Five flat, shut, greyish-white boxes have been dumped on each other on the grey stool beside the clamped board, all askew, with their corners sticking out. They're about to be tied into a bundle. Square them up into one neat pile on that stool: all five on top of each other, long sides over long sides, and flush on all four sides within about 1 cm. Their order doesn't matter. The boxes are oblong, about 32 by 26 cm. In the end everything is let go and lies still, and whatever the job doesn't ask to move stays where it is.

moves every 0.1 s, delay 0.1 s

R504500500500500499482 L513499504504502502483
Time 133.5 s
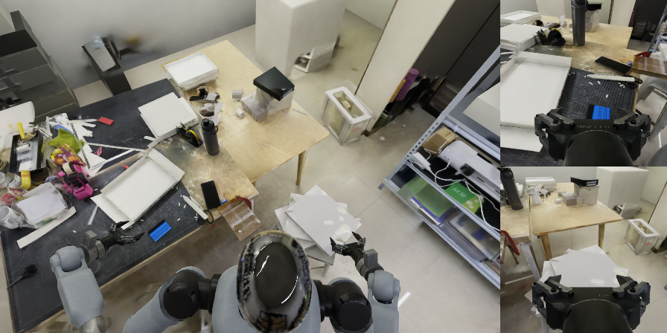C557 R596786347485557581598496521102e581749201 L367789360545560566583498445102e387741238

R507500501499499497482 L525498509508504504483
R513501502499498495470e521490501 L546498515514508505470
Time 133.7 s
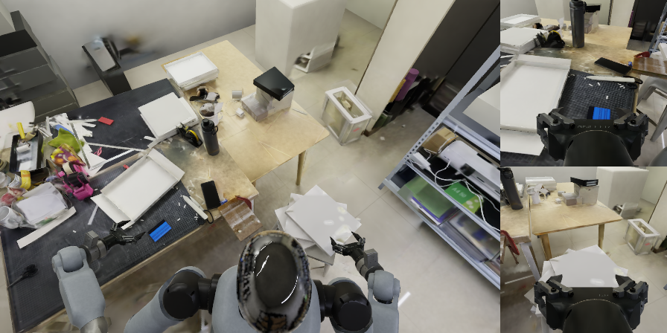C557 R597786347486558580598495521093e582749201 L370789360545558568582502443093e388743237

R517502502499498494479e526487501 L559496521518511507479e519512487
R520506501498498493470 L566496522518512507470e518511490
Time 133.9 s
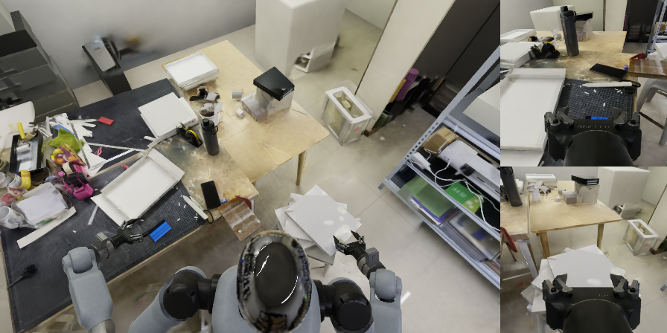C557 R599786348486558580597492522076e586747201 L379788364547552571579512439076e392746235

R519506501498498493479 L567495521517512506480
R518507501498498493470 L566497521517512506470
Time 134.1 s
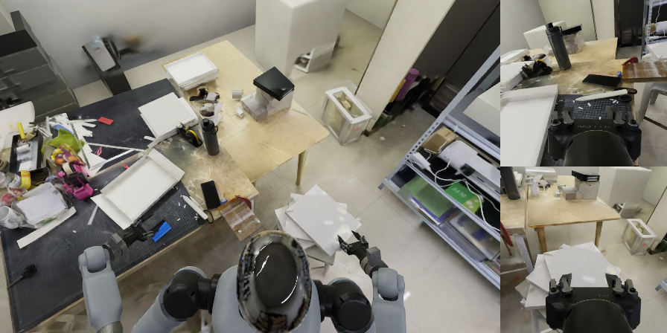C557 R603787348488560579596488524059e590745202 L392787368551545573572524435059e396748233

R517508501498498493479e521487502 L566496522517513506480
R517509502498498493470e522486502 L566496522516513505470
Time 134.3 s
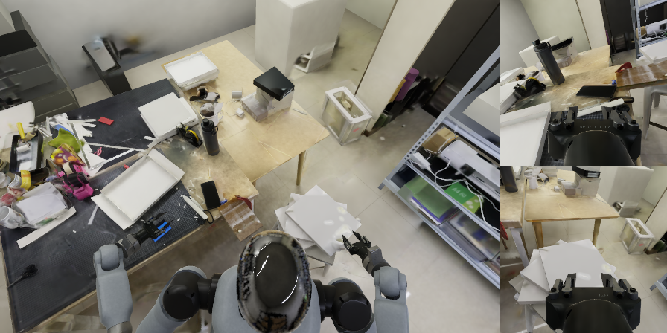C557 R606788348490562578595483525042e594744202 L405787372555539574565535433042e399752233

R516511501498498493479 L565497522515513504480
R514512501498498493470 L564498521513513504470
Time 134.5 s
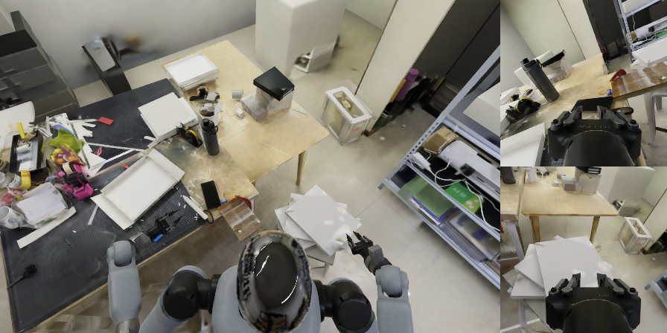C557 R610790348492563577594479527026e598742203 L418787376561533573557545432025e401756235

R513514501498498494479 L564499521513512505480
R512514501498497494489 L564499521512512505490
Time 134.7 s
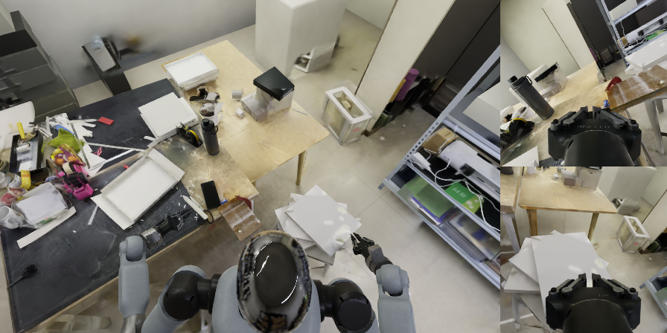C557 R613792349494565576592475529005e600741203 L431787380566528570550553431005e403760239

R512515500498498493500e516489504 L565499521511513504500
R511515500498498493500e516488504 L564499522511513505500
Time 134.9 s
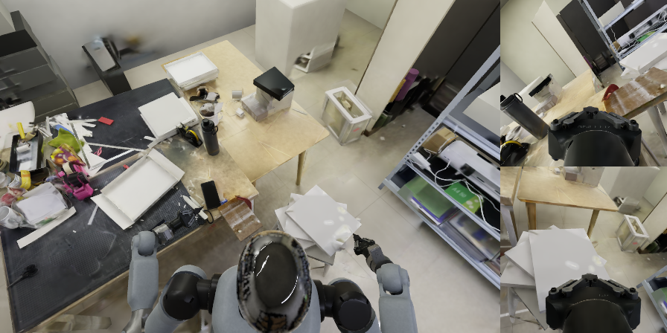C557 R615795349496566575591471530000e602739204 L444787383571525566541561432000e405764244

R509517499497497494500 L563501521510513505500
R509517500498498494500 L563502521508513505500
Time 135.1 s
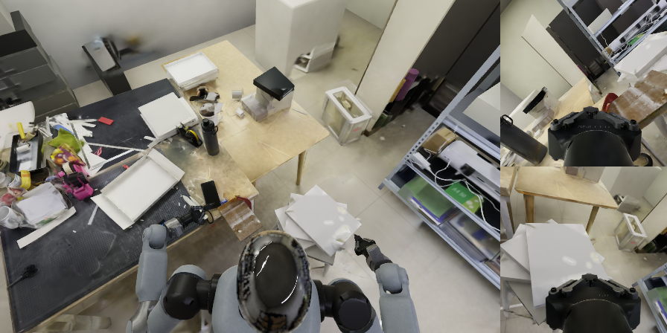C557 R617798349498567574589467532000e605737205 L457787387576523561532568434000e406768251

R508517501498498493500 L562503522508512505500
R506517501498498493500 L563504521507512505500
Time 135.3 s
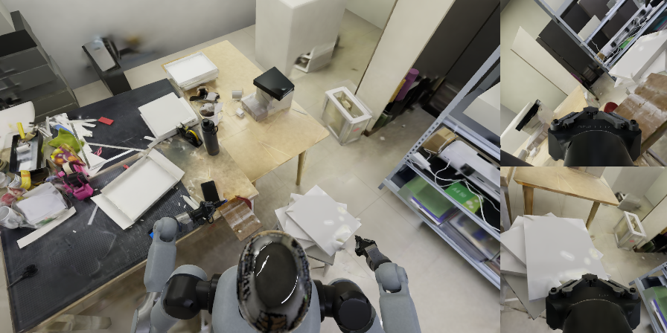C557 R619801349500568573587464534000e607737206 L470788391580523555523573435000e408772259

R506516502499497494500 L563506520506511506500
R506517501499497494500 L562506521506511507500
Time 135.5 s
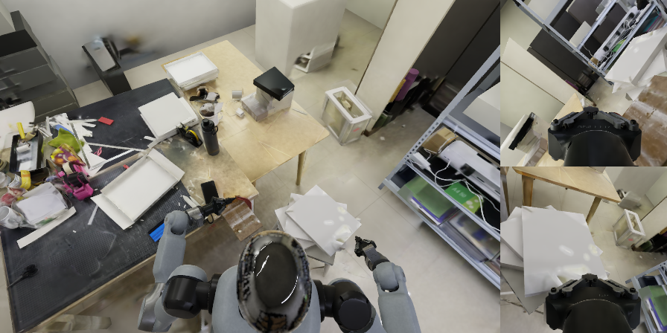C557 R620804349502569572584460536000e609736207 L483790395584524549515577437000e411775267

R507518501498498493500 L563507521506511507500e514509548
R504517501498498494500 L562509521505511507500e514505550
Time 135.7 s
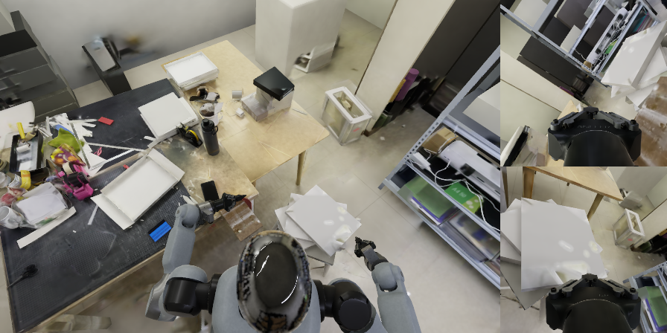C557 R622808349504570571581456538000e610736208 L495791399586527544506580440000e415778277

R504517501498498494500 L562511520504510508500
R504518501498498494500 L562514521503509509500
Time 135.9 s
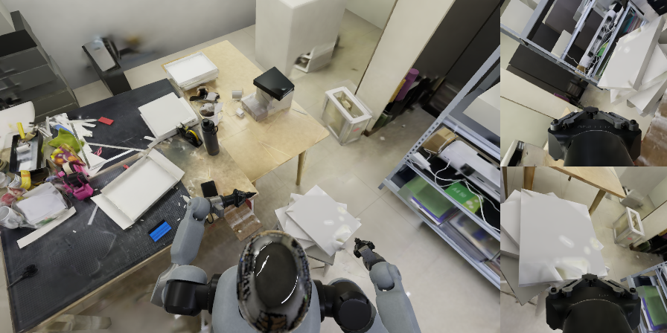C557 R623811349506571570579453540000e612736209 L508793403587530538497582443000e418779286

R503518501498498494500 L562515520503509509500
R503518500498498493500 L560518520503508510500e523494550
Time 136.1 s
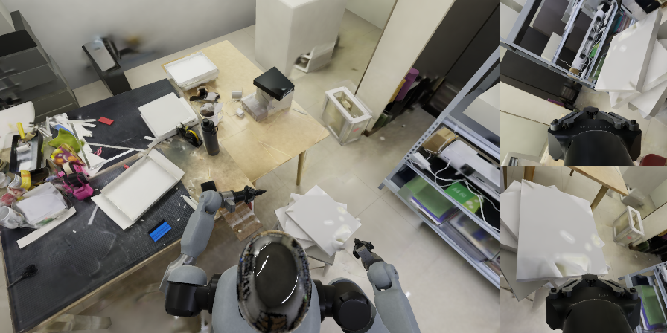C557 R624814349508571570576450542000e613736210 L521796407587535534488583446000e424780296

R503518500498498493500 L559520520503508511500e521490550
R502519500498498494500 L557525520503507512500
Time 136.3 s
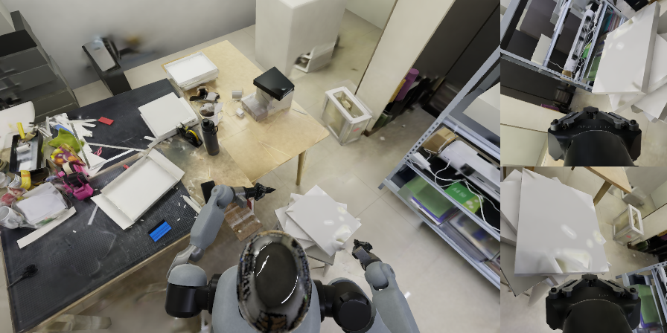C557 R624818349511572569573447543000e615736212 L533799411586540530478584450000e430778306

R502518500499498494500 L557528519503506512500
R501518500498497494500 L553535517502505512500e530483543
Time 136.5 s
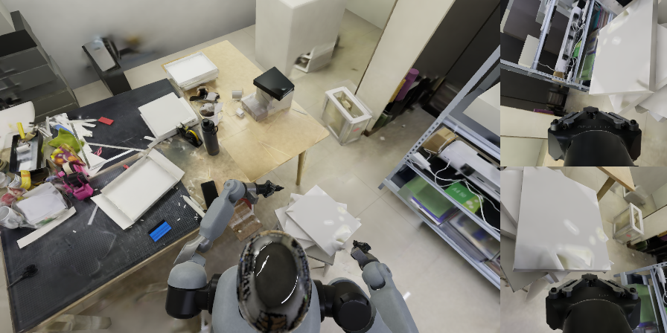C557 R625821349514572568570444545000e616737213 L545804414584547527469583454000e436776315

R501519500498497494500 L549540517502504513500e529479543
R502517501499498494500 L535548514503503514500
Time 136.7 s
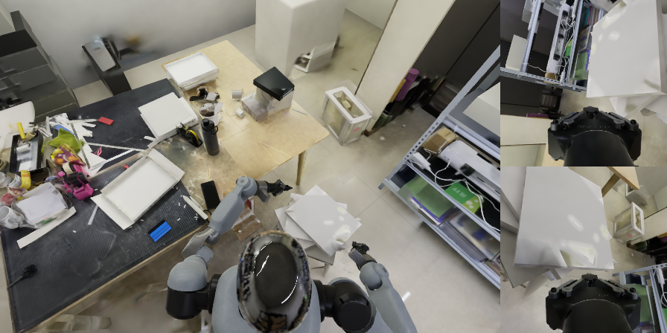C557 R625825349515572567566442547000e617738214 L556810418581553526461581457000e443773323

R500516500498499494500 L528549509503502512500
R500512500499499496500 L513543505501501509500
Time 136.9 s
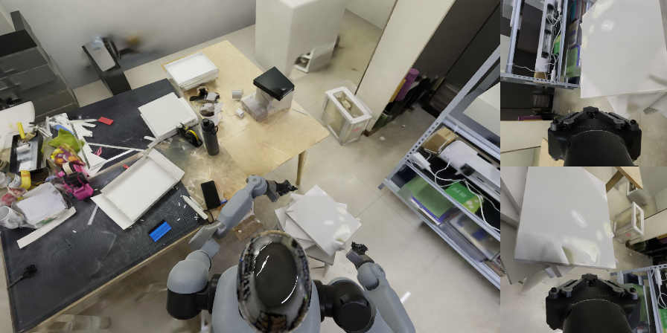C557 R626828349518572567563440549000e617738216 L564819420576559526452579460000e450770329

R499508501500499497500 L505534502501500507500e506489515
R501505500 L500518502501500504500e497491511
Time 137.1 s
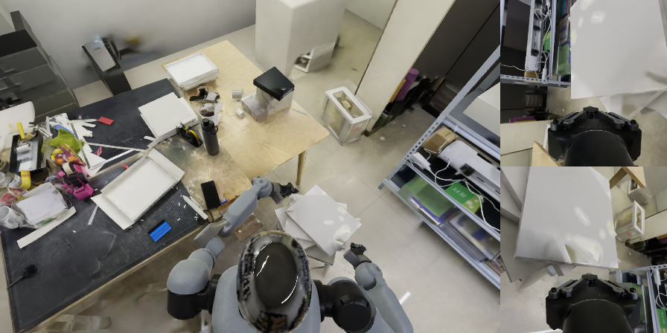C557 R625830349519572566561438549000e618739217 L566827421573563526448576461000e454768331

L497507501
L497500502
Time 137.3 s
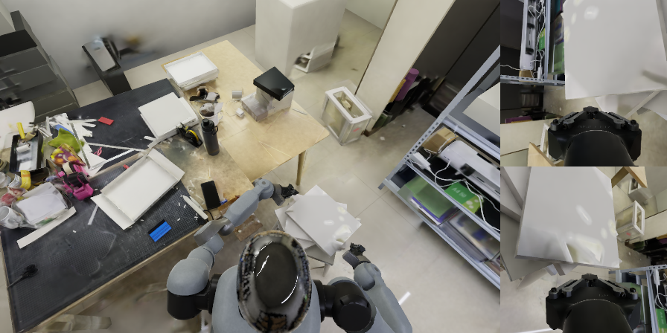C557 R625831349520572566561438550000e618740217 L567830421572565526446575462000e453767333

hold
hold
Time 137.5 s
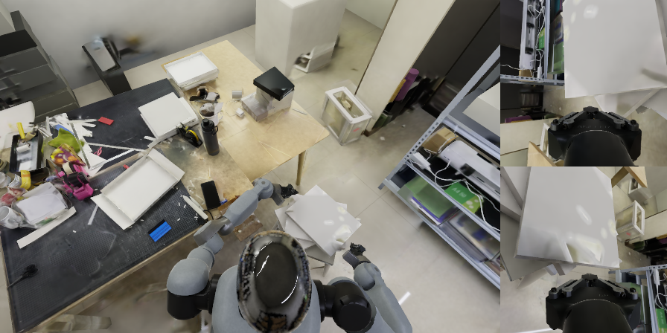C557 R625831349520572566561438550000e618740217 L566830421572565526446575462000e453766333

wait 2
R502510502 L502510502
R503520505 L504520503501499500500
R501525507 L506527499501498500500
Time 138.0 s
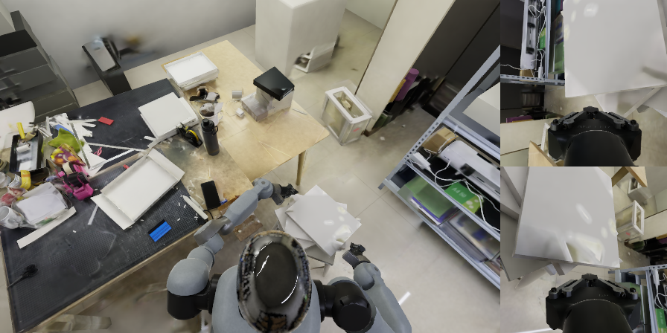C557 R626833350520572567560437550000e618741218 L567832422572564527447576463000e454766333

R499525508499499501500 L507527496501498500500e506498502
R494515510501498502500 L509520490499501500500e503496504
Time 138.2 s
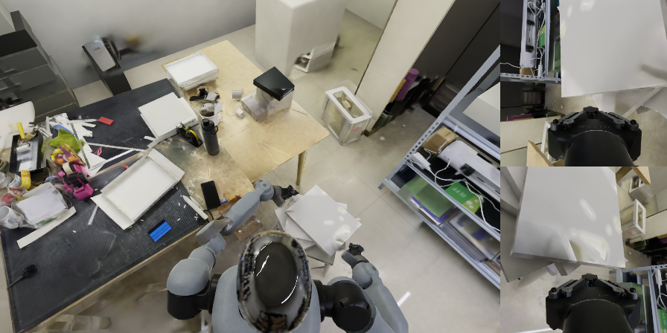C557 R626838351520572566560438550000e618744221 L568836422572563529448577463000e456766333

R491506512502497502500e494512505 L509510489499503500500
R491500509502498502500 L510499492499503498500
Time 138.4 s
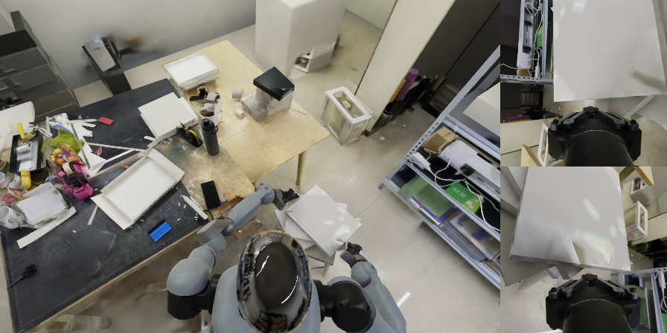C557 R625841353518572567560438550000e617746222 L569840420572564528447576463000e456766334

R493499506 L511498491499502498500
R494497504501499501500 L508497494
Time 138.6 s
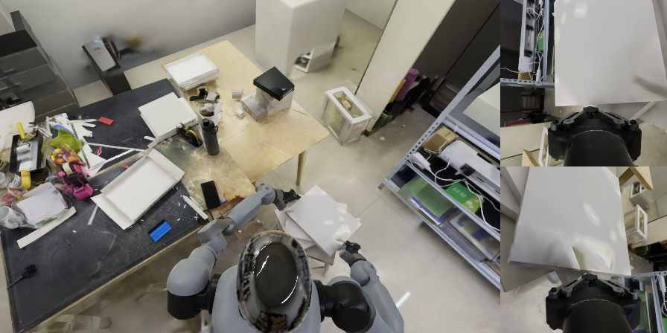C557 R624841355517571568560438550000e616748223 L571840418573563526447577463000e457765334

R493495504 L510495493499502499500e498494507
R493491504502498501500 L511492491e496493508
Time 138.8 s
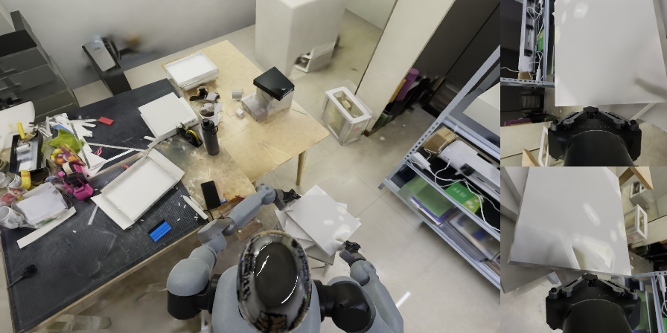C557 R624841355517571568560438550000e616748223 L571839418573563526448577463000e456765335

R492487505502498502500 L511490491
R496488510502494501500 L504492486498500502500
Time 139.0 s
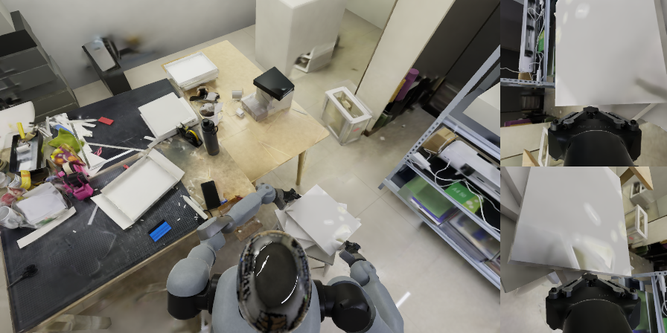C557 R624840355516571568560438550000e616747223 L571838418573563526447576463000e455764336

R499490516502490501500 L497494483496497504500
R504494523501484500500 L490495474492494507500
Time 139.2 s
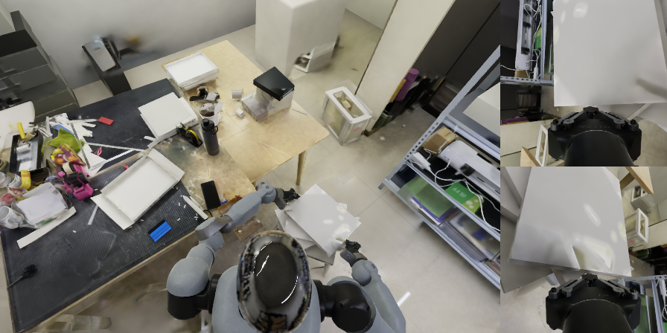C557 R623839356513571569558438553000e618746223 L569838418570566527445574460000e453764336

R507495529501479500500 L486495468490492509500e482502496
R506495530501479499500 L490491467490492507500e484499500
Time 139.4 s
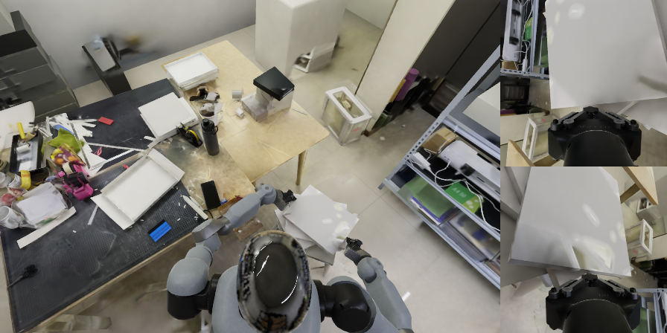C557 R625839360504571570551438560000e623744228 L563839415562573527443566451000e449765335

R503497527500481499500 L494491468490494506500
R498498522500485500500 L500491474491496503500
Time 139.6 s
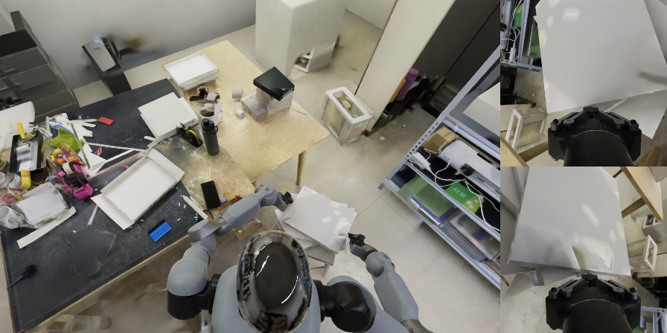C557 R627839366495571570542438566000e628742234 L557839410555580526442558443000e446765335

R497497518501489501500 L504492478493497501500
R493498510501494501500 L508494484496499499500
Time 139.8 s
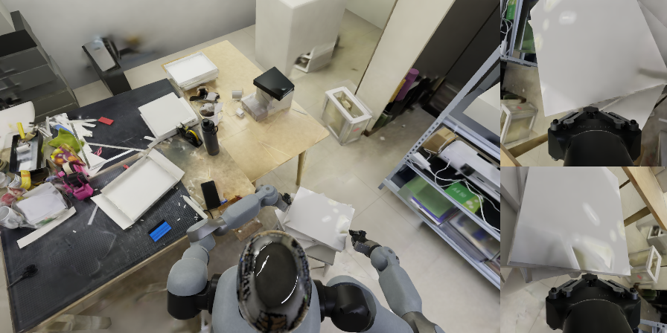C557 R628839369490572569535438570000e631742238 L555838407551583524443553437000e445765335

R493497505 L512495488498502498500
R490497502 L512496491499502498500
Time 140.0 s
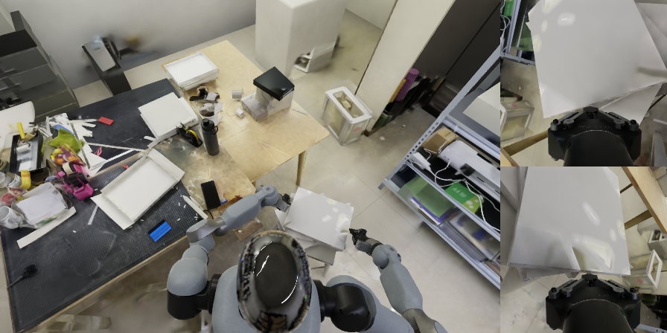C557 R629839371488572569534438571000e631742240 L554838406550584523443552436000e445765335

R490497502 L512496492499502497500
R490496502 L512496492499502497500
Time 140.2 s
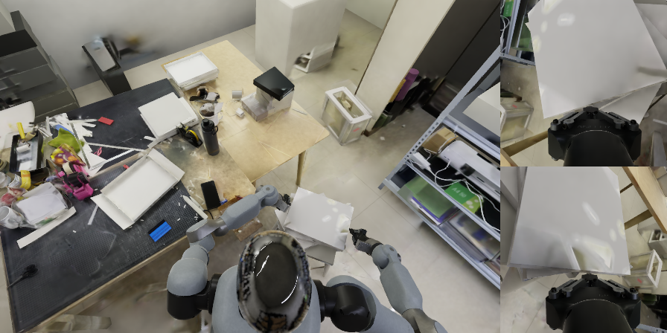C557 R629839371489572569533438571000e631742240 L554838405550584523443551436000e445765335

R490496502 L512496492
R490497502 L512496492
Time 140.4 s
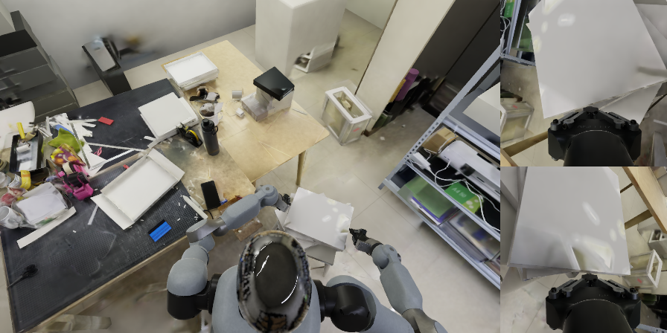C557 R629839371489572569533438571000e631742240 L554838405550583523443552436000e444765335

R490497502 L512496492
R491497507501494502500 L507496487497499499500
R491497512500491501500 L503496482494497500500
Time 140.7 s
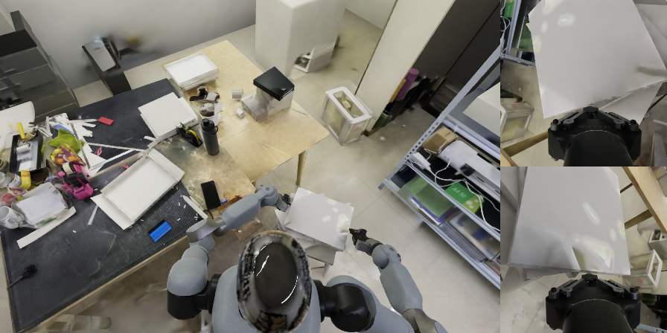C557 R629839371487572568533438571000e632742241 L554838405550584523443551435000e444765334

R494497517500489500500 L503496477492496500500
R492497519501487501500 L502496477492496500500
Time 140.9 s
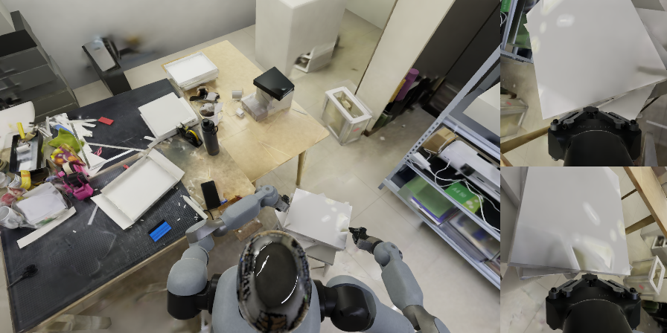C557 R629839373484572567528438574000e633742244 L552838403547586521445547431000e444765334

R492499515501490501500 L504497479493497499500e496498502
R492500511501493501500 L507497483495498498500e496497503
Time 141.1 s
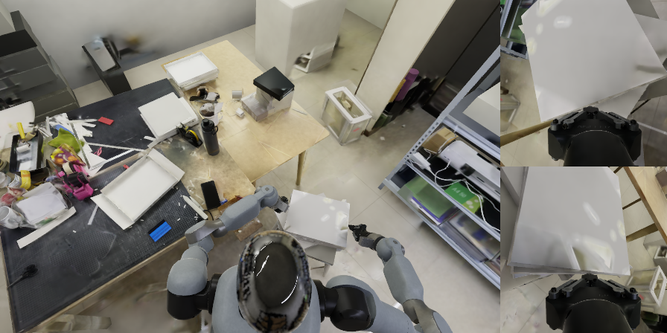C557 R629839376479572566522438575000e633743248 L550838399545587518447542426000e443765334

R490502505501495502500 L508498491
R491503503501498502500 L510499495
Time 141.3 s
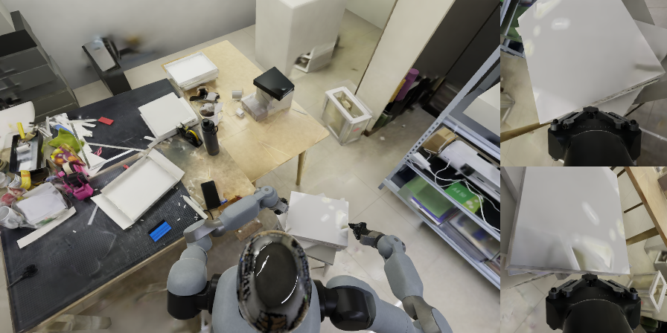C557 R629839378477572565519438576000e634744250 L549839398545588516449540424000e442765334

R493504500 L507500497
R495502500500499501500 L504501497499501500500
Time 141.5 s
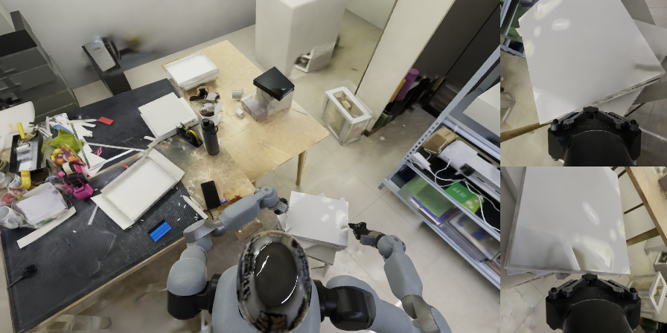C557 R630840378477572565519438576000e633744251 L549839398545588516449540424000e442765334

R497500500 L502501497e499495505
R499500500500500500500 L500501499500500500500e497494506
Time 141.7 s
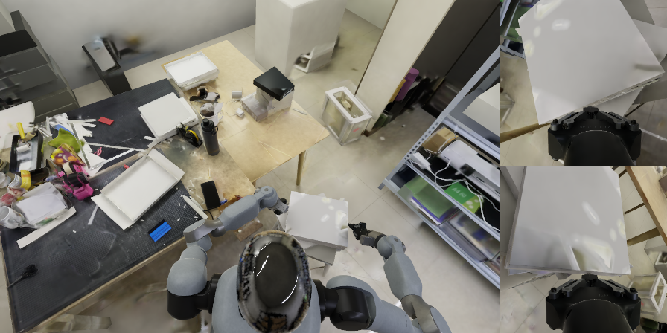C557 R630841378476572565519438576000e633745251 L549840398545588516448540424000e442764335

R502499499500501499500 L496501501501499501500
R505499499499501498500 L493501501501499503500
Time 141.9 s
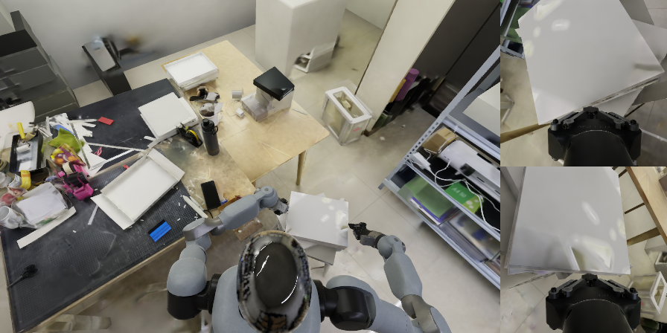C557 R630841378477572565519438576000e633745251 L549840397545588516448540424000e441763336

R507507497499501498500 L493508502497503504500
R507514497500502498500 L494515502493506503500
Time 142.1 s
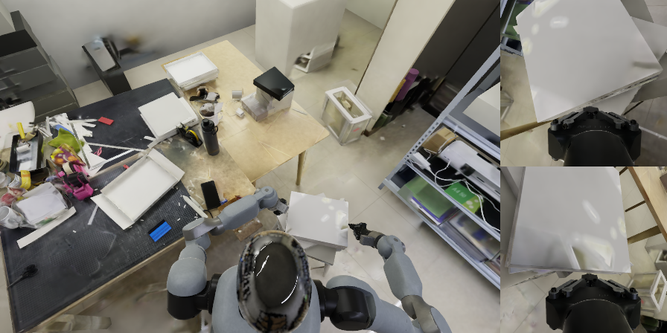C557 R631841378478573565519438576000e633745251 L548840397543589515447539424000e441763336

R502520497 L496520502491507502500
R498520498 L497521500491507502500
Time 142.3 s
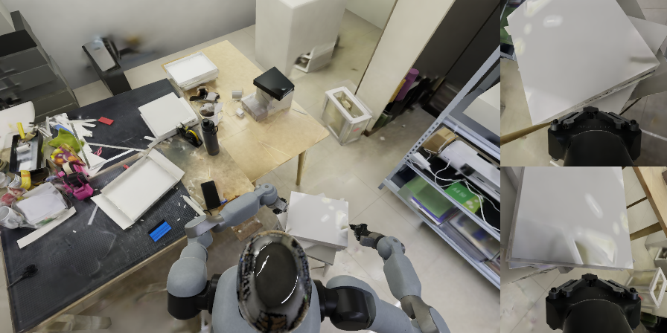C557 R632844377480573565519438576000e632746251 L547843398542590508442534426000e444761339

R494511501 L502514500494504500500e513491510
R491505502500498502500 L506507500497501498500e506494506
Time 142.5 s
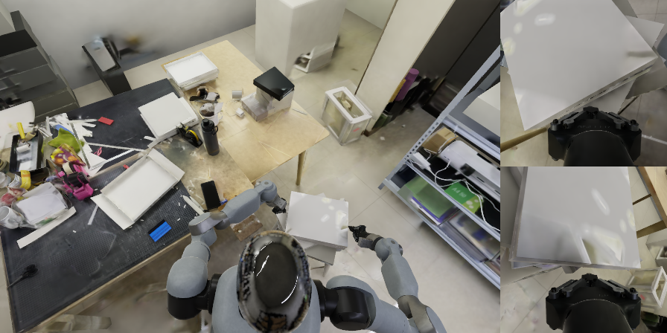C557 R632848377481573565519438576000e631748251 L547847397542591501439529427000e447759340

R488500502501497503500 L508501498499501498500
R489499501501498503500 L513496496500501497500
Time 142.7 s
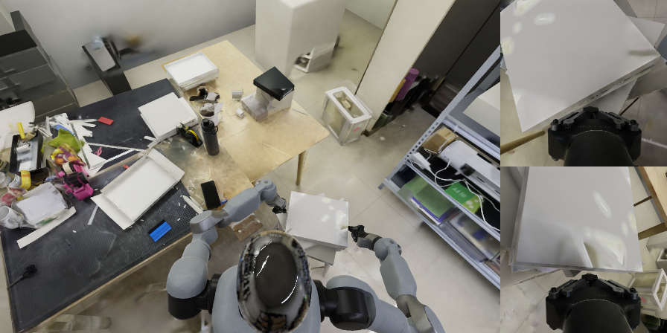C557 R630848378478573565519438576000e631749252 L548848397543590499439529426000e448758342

R487498501501499503500 L515493495500501497500
R484496501501498503500 L517490494500501497500
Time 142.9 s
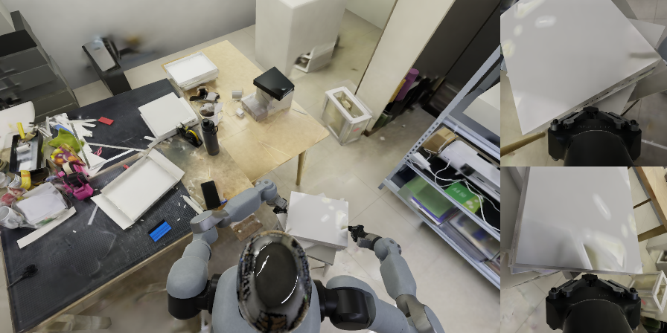C557 R629848378478573565519438576000e631749252 L549847397544590499439529427000e449758342

R483492502501498503500 L518487493500502496500
R483489503501498503500 L519483493500502496500e500494505
